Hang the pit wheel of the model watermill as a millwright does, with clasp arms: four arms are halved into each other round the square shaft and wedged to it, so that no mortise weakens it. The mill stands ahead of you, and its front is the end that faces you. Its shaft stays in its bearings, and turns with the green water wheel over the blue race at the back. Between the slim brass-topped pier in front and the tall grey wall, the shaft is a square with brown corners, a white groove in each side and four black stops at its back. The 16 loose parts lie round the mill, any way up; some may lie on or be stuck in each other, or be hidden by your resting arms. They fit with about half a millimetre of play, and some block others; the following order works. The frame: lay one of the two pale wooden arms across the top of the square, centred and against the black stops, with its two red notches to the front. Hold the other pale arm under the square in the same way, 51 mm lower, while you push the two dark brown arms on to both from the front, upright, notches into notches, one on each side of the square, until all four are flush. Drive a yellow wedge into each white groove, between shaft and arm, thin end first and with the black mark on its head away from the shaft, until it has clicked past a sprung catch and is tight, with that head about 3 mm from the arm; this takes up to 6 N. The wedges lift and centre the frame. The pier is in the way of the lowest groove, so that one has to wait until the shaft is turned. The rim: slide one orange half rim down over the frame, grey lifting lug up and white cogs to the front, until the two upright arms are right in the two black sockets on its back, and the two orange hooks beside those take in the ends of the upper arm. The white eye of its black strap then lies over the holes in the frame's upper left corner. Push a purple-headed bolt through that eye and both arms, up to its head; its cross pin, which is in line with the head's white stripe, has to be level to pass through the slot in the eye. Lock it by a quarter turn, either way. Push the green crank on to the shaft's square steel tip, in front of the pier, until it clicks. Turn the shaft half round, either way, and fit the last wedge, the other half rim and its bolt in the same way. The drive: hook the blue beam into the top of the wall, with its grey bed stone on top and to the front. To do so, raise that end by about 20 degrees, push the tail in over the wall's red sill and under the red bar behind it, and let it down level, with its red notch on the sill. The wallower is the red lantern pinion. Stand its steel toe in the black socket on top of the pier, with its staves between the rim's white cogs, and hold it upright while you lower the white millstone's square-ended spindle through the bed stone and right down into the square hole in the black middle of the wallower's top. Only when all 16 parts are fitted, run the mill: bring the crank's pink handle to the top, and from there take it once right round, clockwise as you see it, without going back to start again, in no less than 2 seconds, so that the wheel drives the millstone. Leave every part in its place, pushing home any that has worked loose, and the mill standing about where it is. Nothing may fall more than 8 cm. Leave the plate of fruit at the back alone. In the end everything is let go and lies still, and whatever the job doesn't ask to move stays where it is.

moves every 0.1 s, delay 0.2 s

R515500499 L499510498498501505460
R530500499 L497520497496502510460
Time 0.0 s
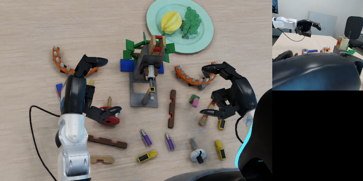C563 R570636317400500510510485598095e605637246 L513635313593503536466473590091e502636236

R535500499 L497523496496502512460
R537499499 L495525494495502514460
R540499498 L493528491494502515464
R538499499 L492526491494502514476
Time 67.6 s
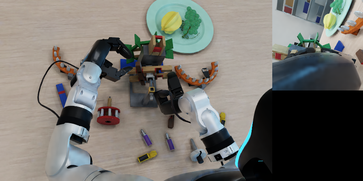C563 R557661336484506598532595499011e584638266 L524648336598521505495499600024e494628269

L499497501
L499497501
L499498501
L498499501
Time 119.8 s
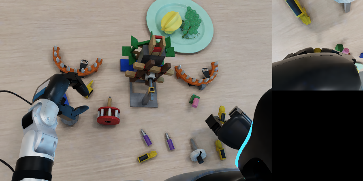C563 R592666308507585552404492526015e631615255 L498654310585552503494503600025e482623243

R473489505498496507490
R469488506497495507490
R460485507497493509490
R473489503498496507490
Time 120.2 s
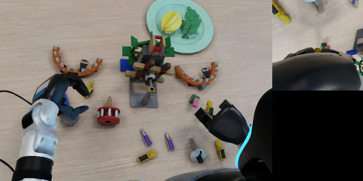C563 R580662310496588547404484523015e629617258 L498654310585552503494503600025e482623243

R473490503498495506490
R468488505499493506490
R459485507499491507490
R474490503499494505490
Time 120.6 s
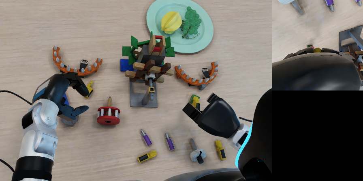C563 R569658311487589543404478516015e626620262 L498654310585552503494503600026e482623243

R474490504499494504490
R470487506500493504490
R465485508501491504490
R476491505500494503490
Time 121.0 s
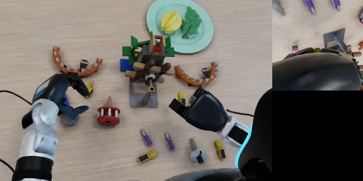C563 R558655313478589540404473508015e622623267 L498654310585552503494503600026e482623243

R481493508501495502490
R483493511501496502490
R484493512502496501490
R488494510502497501490
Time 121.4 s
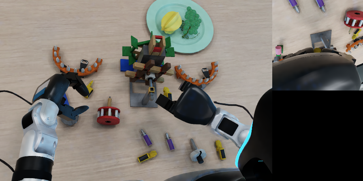C563 R551653315475589538404472502015e618624272 L498654310585552503494503600026e482623243

R490494509
R491493508502499502490
R491493508502498502490
R492493508502498502490
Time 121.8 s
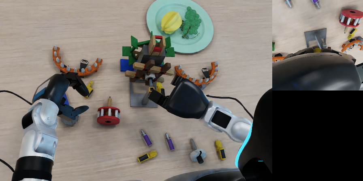C563 R547653316474589537404472499015e615625275 L498654310585552503494503600026e482623243

R491493507502498502490
R490491506502498503490
R491490504502498503490
R492490503502498504490
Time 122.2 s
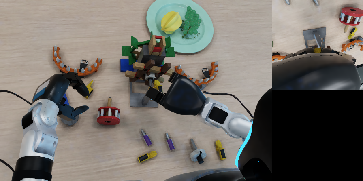C563 R547654318475590537404474499015e614625277 L498654310585552503494503600026e482623243

R492490502503498504490
R492490502503498504490
R492489501503498504490
R493489501503498504490
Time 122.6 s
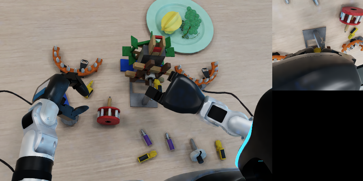C563 R547654319475590536403474499015e613625277 L498654310585552503494503600026e482623243

R493489501503498504490
R494490501503499503490
R495492501502499503490
R496493501502499502490
R497496500
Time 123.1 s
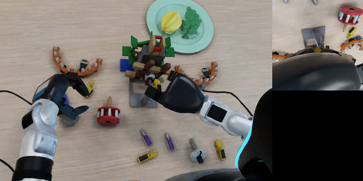C563 R545653319473589537404472498015e613625278 L498654310585552503494503600026e482623243

R498498500
R505505502499502498490
R511510503498504495490
R508508502498503497490
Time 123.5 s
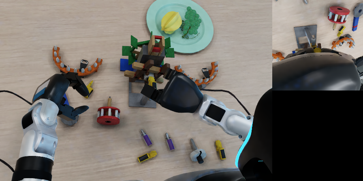C563 R542649318468587538406467494015e612625278 L498654310585552503494503600026e482623243

R505505501499502498490
R503503501
R502502501
hold
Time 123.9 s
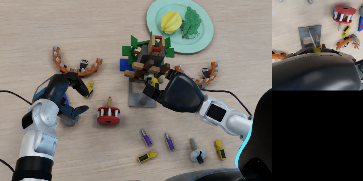C563 R544651319471588538405470497015e613625278 L498654310585552503494503600026e482623243

hold
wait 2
R498500502503497505490
R496501505505494509490
R497502505504495507490
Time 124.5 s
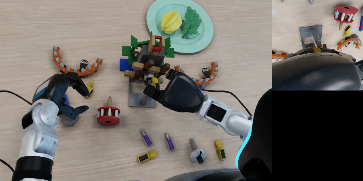C563 R544651319469587538405468496015e613625278 L498654310585552503494503600026e482623243

R497501502502497503490
R497500503
R497500505
R497500504
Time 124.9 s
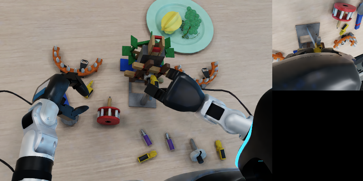C563 R544652321463584540407463492015e612625278 L498654310585552503494503600026e482623243

R498500504
R498499505
R499499507
R499499507
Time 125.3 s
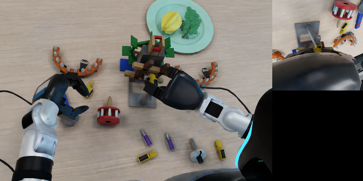C563 R543652322463584541407464490015e611625279 L498654310585552503494503600026e482623243

R499499505
R500499503
R500499502
R500499502
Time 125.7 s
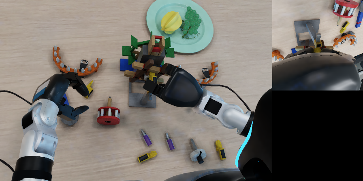C563 R543652323463583541407464490015e611625280 L498654310585552503494503600026e482623243

R500499502
R500499502
hold
hold
hold
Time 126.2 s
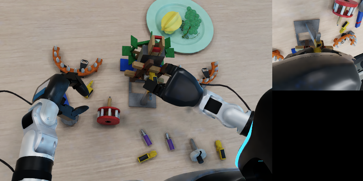C563 R543652324462584540408463490015e611625280 L498654310585552503494503600026e482623243

hold
hold
R500499503
R500499505
R500499506
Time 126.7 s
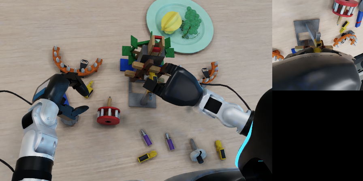C563 R543652324463584540407463491015e610625280 L498654310585552503494503600026e482623243

R500499507
R500499507
R500499507
R500499506
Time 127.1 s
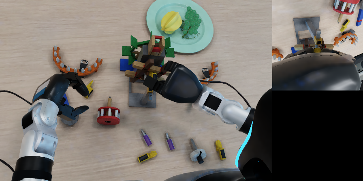C563 R543652326463584540407463490015e610624281 L498654310585552503494503600026e482623243

R501499505
R501499502
R500499501
hold
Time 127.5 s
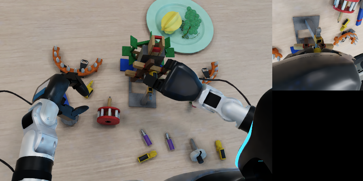C563 R543652327462584539408463490014e609624282 L498654310585552503494503600026e482623243

hold
hold
hold
hold
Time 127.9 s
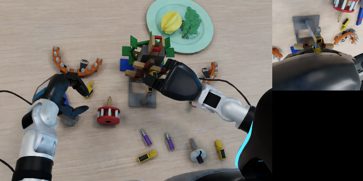C563 R543652327463584540407463491015e609624281 L498654310585552503494503600026e482623243

hold
R503501500500501506490
R505503500500501510490
R507505500500501514490
R507506500499500516490
R507506500499500516490
R507506500499501516490
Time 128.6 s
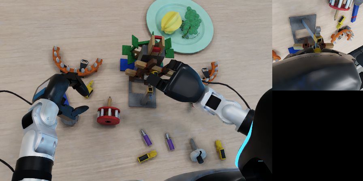C563 R544652327450576540415449490015e609626280 L498654310585552503494503600026e482623243

R507507500499501516490
R507507500499501516490
R507507500499500516490
R506508500499500516490
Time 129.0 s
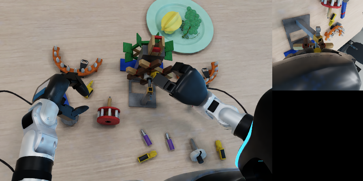C563 R545653327435564540427432490014e606628278 L498654310585552503494503600026e482623243

R506508500499501516490
R506508500499501515490
R505507500498500509490
R504506500498500503490
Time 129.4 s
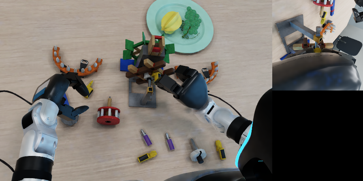C563 R546654327422548540445417490014e601630278 L498654310585552503494503600026e482623243

R502503499
R500501499499500500490
R500501499499500500521
R500502499499500500521
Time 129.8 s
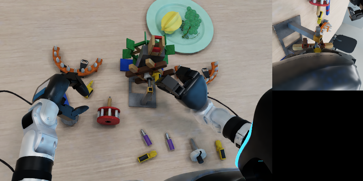C563 R546654327421547540446416490015e600631279 L498654310585552503494503600026e482623243

R501502499499500500515
R499503497499499500510
R499502497499499500508
R499502497499498501507
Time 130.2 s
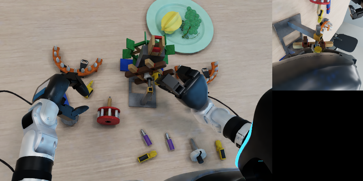C563 R547654328422547541446417491023e600631279 L498654310585552503494503600026e482623243

R498502497499498501506
R499502498499499500505
R498500498499499500505
R503496496500499500505 L501500499501503508496
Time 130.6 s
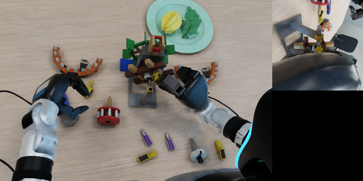C563 R547655327421547540446416491025e600630279 L498654310585552503494503600026e482623243

R510493494 L502501498501506515500
R520487490500501501500 L505502496502509521500
R525479488500503502500 L507504494503509521500
R518482492500502502500 L506503495503506514500
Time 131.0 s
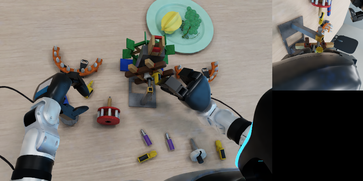C563 R551653325421548539445417491025e605630276 L499654310578563499500503600026e481622243

R519482494500505503500 L506503495503506511500
R527485494499510504500e518499475 L505503495504506511500
R538484493499513504500e523497468 L506504494505507513500
R524485498501509503500 L505502496504505509500
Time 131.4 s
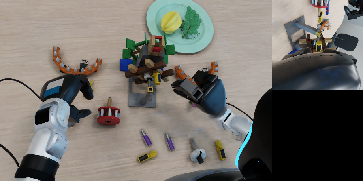C563 R560649321423548543446416498026e614629270 L501655308566575495508500600026e480620243

R525484500502508501500 L505502496504506509500
R531487497501510501500 L506503494505507510500
R540487494501512501500 L507504493507508512500
R526488498502509501500 L505502495505505508500
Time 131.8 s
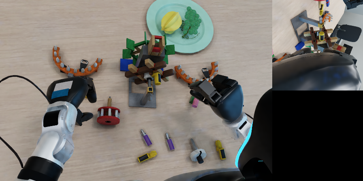C563 R570645320428547551448415504026e620627263 L502656306556582494515497599026e480619242

R527487498502507500500 L505502495505506508500
R533488497502507499500 L506503494506507509500
R541488494502508498500 L507503492508509510500
R526489497502506500500 L506502495506506507500
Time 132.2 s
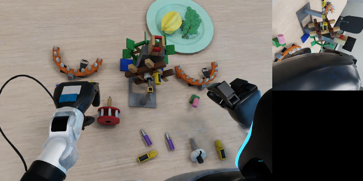C563 R581642319433547558448415509026e625623257 L504657304547588496523493597026e479619241

R524489497502504499500 L506502495505506506500
R524490497502503498500 L506502496505506506500
R526492496502502498500e505492489 L506502495505506506500
R522492497502502499500e502496490 L505502495505506505500
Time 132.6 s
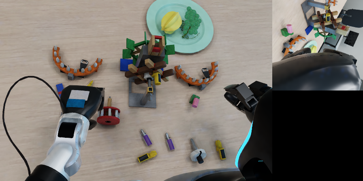C563 R590639317437547562447416511026e629618254 L506657303539592498530489595026e479618239

R520494498502502498500 L505501496504505504500
R516495498501501496500 L504501497503504503500
R514496499501501497500 L504501497502503502500
R510498499 L505502495504505504500
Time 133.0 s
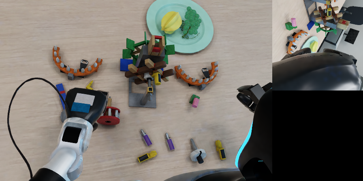C563 R596637317438546564448416510026e630616251 L507658302534594501536486592026e479618239

R507499500e498504495 L506502494505507505500
R505500500e497505494 L507502493507508506500
R505500500 L507503493507508506500
R504501499500500497500 L506502494505506504500
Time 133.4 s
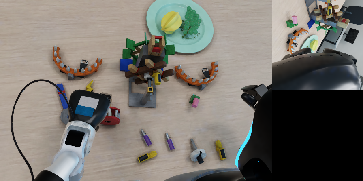C563 R597636317438545564449415510026e631616251 L508658300529596503542484589026e479617238

R504502499 L505501496502504502500
R503501499 L503500498
L503500498
L503501498
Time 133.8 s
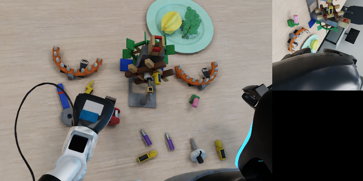C563 R598637317439547564447416511026e630617250 L509659299526597506547482587026e479617237

L503500499
L501500499
hold
hold
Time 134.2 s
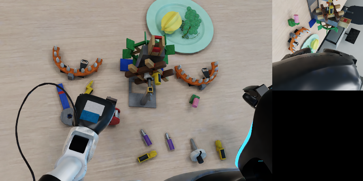C563 R598637316439547564447416510026e630616250 L510659299525597506547482586026e479617237

hold
L504502496505505504500
L508504491510511508500
L511505488513515510500
L511505487514517510500
L511505488514517509500
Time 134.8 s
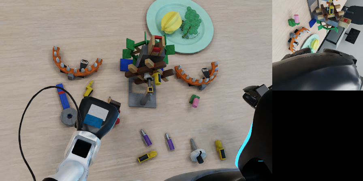C563 R599637316439547564447416510026e630616250 L512659297519597512557479579026e479617236

L510507487513517509500
L510507487513518508500
L510507486512518508500
L510507486512519508500
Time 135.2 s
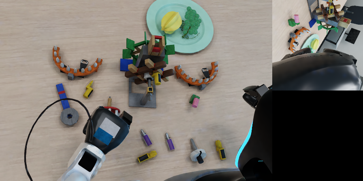C563 R599637316439547564447416510026e630616250 L517661293513595527577473558026e479616235

L510508486512519507500
L509508486511519506500
L509508487511519506500
L509507487511520506500
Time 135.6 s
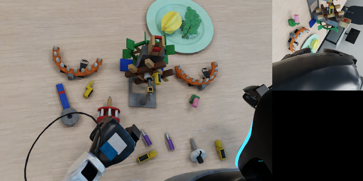C563 R599637316439547564447416510026e630616250 L520662289512592538588473538026e479616235

L509507487510521505500
L509507487509521505500
L508508488509521505500
L508508488509521504500
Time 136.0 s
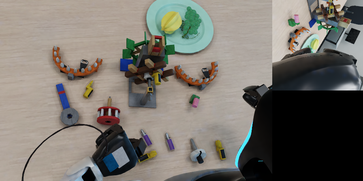C563 R599637316439547564447416510026e630616250 L524663286517587547596475511026e479617237

L508508488508521504500
L508508487507521504500
L508508488506521504500e498499518
L507508489505522504500e498499521
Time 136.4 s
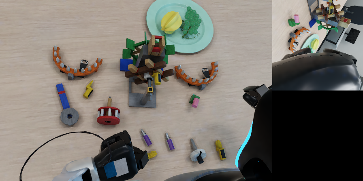C563 R599637316439547564447416510026e630616250 L527665284525581552597481484026e479618240

L506508489505522503500
L505510487504521503500
L504509489504522504500
L504509489502522504500
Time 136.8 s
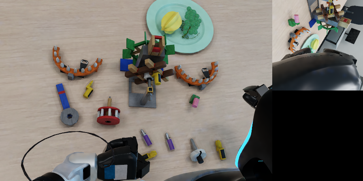C563 R599637316439547564447416510026e630616250 L530666282536578552589488456026e478617249

L504511487501522504500
L502511488500521505500
L502511489500522505500
L502511490499522505500
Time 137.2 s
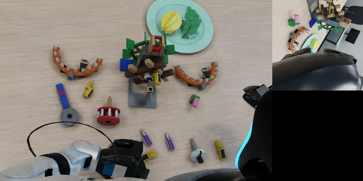C563 R599637316439547564447416510026e630616250 L532668281546576545574495432026e479616260

L501511492499522505500
L500511494498522506500
L500510496499522506500
L498508497498514505500
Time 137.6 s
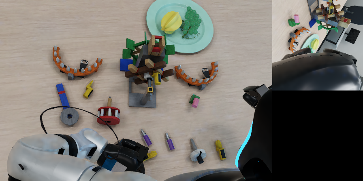C563 R599637316439547564447416510026e630616250 L535670279555578532552498414026e483615270

L495506498499505504500
L495504500
L497502502
L498502502
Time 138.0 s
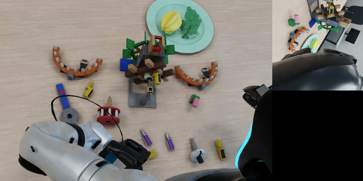C563 R599637316439547564447416510026e630616250 L535671278555580524541499409026e486615274

L498501502
L498501503
L499500502
hold
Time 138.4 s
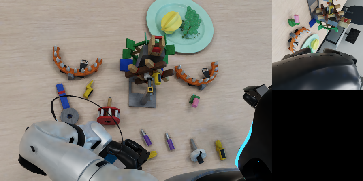C563 R599637316439547564447416510026e630616250 L534672278555580524541499409026e486615274

hold
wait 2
L504506502
L507510503
L507513504
